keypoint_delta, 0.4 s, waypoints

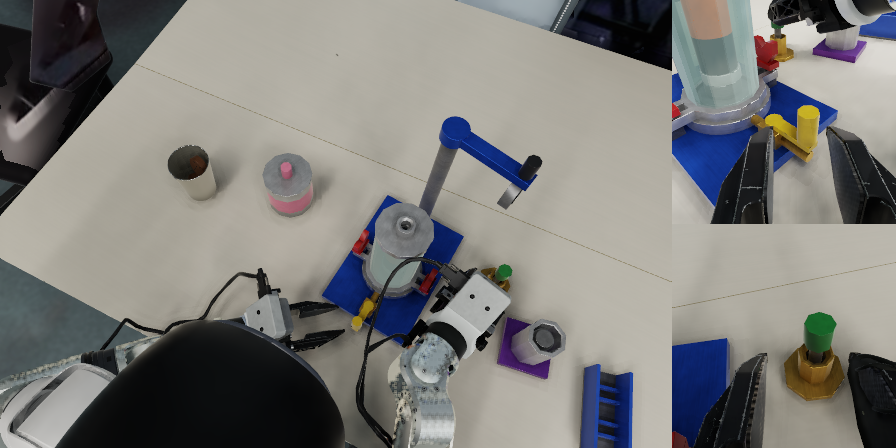R 196 625 187, 60 36 71, 76 3 -65, 40. L -5 636 142, 96 15 22, 22 -1 -98, 27. Camera 697, 0 92 40, 100 0 0

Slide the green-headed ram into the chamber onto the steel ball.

R503502504510504493512500481 L501506493500506496498506504
